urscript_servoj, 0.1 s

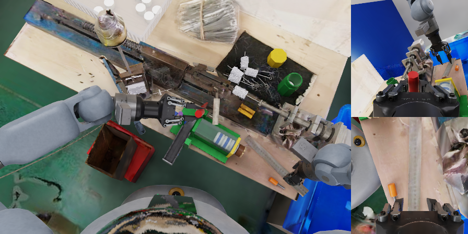R joints -122 -33 26 116 78 -19 7, 222 -382 38, 0 1 -100, 75 -66 -1, 48. L joints 23 -36 40 -105 -17 -19 27, 359 -62 226, 8 -96 -27, -86 7 -51, 25. Camera 116 -6 1044, 27 2 -96, 7 -100 0
servoj([-2.1303, -0.5805, 0.4515, 2.0253, 1.3663, -0.3287, 0.1147]) # right
rq_move(137) # right
servoj([0.4041, -0.6327, 0.6994, -1.8362, -0.2959, -0.3230, 0.4787]) # left
rq_move(192) # left

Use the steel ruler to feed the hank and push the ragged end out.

servoj([-2.1655, -0.5802, 0.4705, 2.0111, 1.3671, -0.3263, 0.1239]) # right
rq_move(139) # right
rq_move(194) # left
